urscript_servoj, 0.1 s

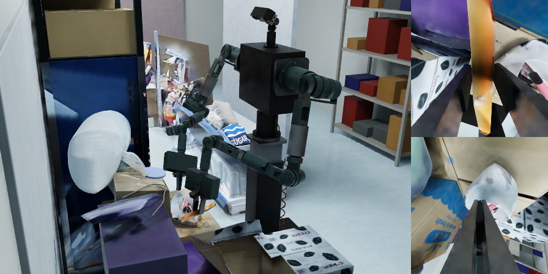R joints -65 84 41 -79 39 54 124, 452 42 92, 27 60 -76, -94 1 -33, 0. L joints -103 -78 144 -104 -5 100 -78, 435 262 92, 19 9 -98, 40 -92 -1, 28. Camera 943 1741 977, -32 -88 -34, -94 34 0
servoj([-1.1266, 1.4609, 0.7159, -1.3731, 0.6774, 0.9349, 2.1716]) # right
rq_move(255) # right
servoj([-1.7947, -1.3642, 2.5198, -1.8212, -0.0938, 1.7475, -1.3697]) # left
rq_move(167) # left

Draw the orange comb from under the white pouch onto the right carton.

servoj([-1.1364, 1.3305, 0.7174, -1.5366, 0.7262, 0.9854, 2.1776]) # right
rq_move(128) # right
servoj([-1.8250, -1.4171, 2.6288, -1.8059, -0.1000, 1.7320, -1.2764]) # left
rq_move(255) # left
